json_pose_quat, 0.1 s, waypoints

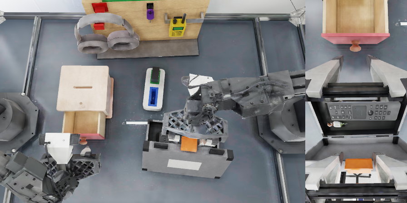R -79 -108 167, -27 5 -96, -13 -99 -2, 52. L -99 201 90, 58 0 -82, 0 -100 0, 42. Camera -163 -9 792, 30 -1 -96, 0 -100 1
{"right": {"position": [-0.079, -0.108, 0.167], "rotation": [0.019, -0.988, 0.063, 0.140], "gripper": 0.052}, "left": {"position": [-0.099, 0.201, 0.090], "rotation": [0.000, -0.953, 0.000, -0.303], "gripper": 0.042}}

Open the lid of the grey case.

{"right": {"position": [-0.137, -0.101, 0.171], "rotation": [0.009, -0.995, 0.056, 0.078], "gripper": 0.053}, "left": {"position": [-0.099, 0.200, 0.091], "rotation": [-0.002, -0.954, -0.004, -0.299]}}
